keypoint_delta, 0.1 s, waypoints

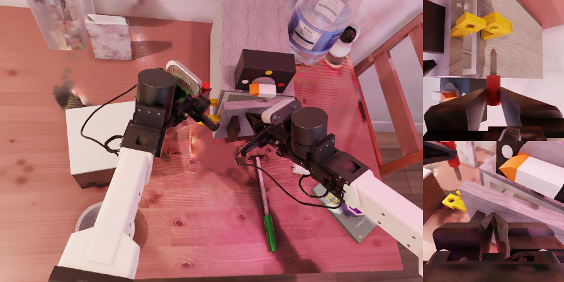R 184 662 349, -50 53 68, 81 1 58, 0. L 77 622 387, 59 43 69, -76 1 65, 17. Camera 847, 14 91 39, 99 -15 0

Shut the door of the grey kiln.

R497500510509500508510500506 L499500501513500489487500510
